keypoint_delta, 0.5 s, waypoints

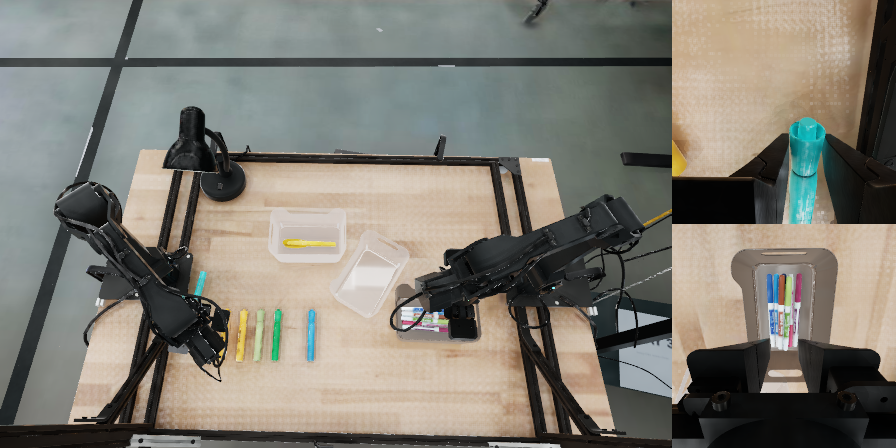R 248 856 225, 0 100 0, -5 0 -100, 24. L -339 984 230, -21 95 23, -96 -24 11, 16. Camera 1023, 0 90 43, 100 -1 0

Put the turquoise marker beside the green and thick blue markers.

R500500500500500505500500496 L671479433556514491526499498
